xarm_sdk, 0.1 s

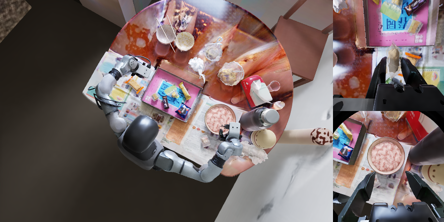R 294 -326 179, 43 23 -87, 45 -89 -1, 68. L 316 224 108, 10 -40 -91, -99 -9 -7, 28. Camera 87 -80 1320, 10 7 -99, 56 -83 0
right.set_servo_cartesian([293.5, -326.0, 178.9, -179.2, -29.4, 26.1])
right.set_gripper_position(705)
left.set_servo_cartesian([315.9, 224.0, 107.6, -175.7, -24.1, -86.7])
left.set_gripper_position(293)

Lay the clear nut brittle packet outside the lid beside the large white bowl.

right.set_servo_cartesian([293.4, -326.0, 178.7, -179.2, -29.3, 26.2])
right.set_gripper_position(704)
left.set_servo_cartesian([316.2, 214.9, 111.6, -175.5, -23.7, -87.4])
left.set_gripper_position(246)
